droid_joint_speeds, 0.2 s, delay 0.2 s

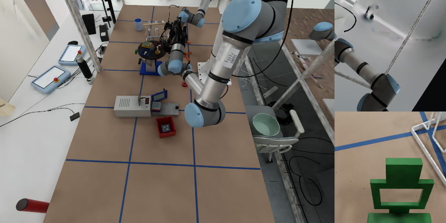R joints 23 -85 114 -71 79 87, 411 -297 64, 45 -2 -89, -20 -98 -7, 64. L joints -36 -117 -100 -216 -110 -153, 309 96 493, -12 -94 31, 50 21 84, 72. Camera 377 1107 1048, 1 -55 -83, -100 -3 1

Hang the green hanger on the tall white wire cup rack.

[0.01, 0.10, -0.03, -0.23, 0.02, 0.22, 0.73, 0.00, 0.00, 0.00, 0.00, 0.00, 0.00, 0.18]
